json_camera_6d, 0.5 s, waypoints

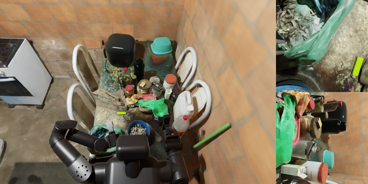R 181 164 1273, -17 -67 72, 99 -13 11, 107. L -172 369 1236, -1 25 97, 95 -30 9, 14. Camera 1379, 2 -55 -84
{"right": {"position": [0.181, 0.164, 1.273], "rotation": [-0.016, -0.728, -0.686, 0.986, -0.125, 0.110], "gripper": 0.107}, "left": {"position": [-0.172, 0.369, 1.236], "rotation": [-0.314, -0.921, 0.229, 0.949, -0.302, 0.087], "gripper": 0.014}}

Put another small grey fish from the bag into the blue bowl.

{"right": {"position": [0.181, 0.164, 1.273], "rotation": [-0.016, -0.728, -0.686, 0.986, -0.125, 0.110], "gripper": 0.107}, "left": {"position": [-0.196, 0.434, 1.297], "rotation": [-0.193, -0.930, 0.314, 0.965, -0.122, 0.233], "gripper": 0.015}}
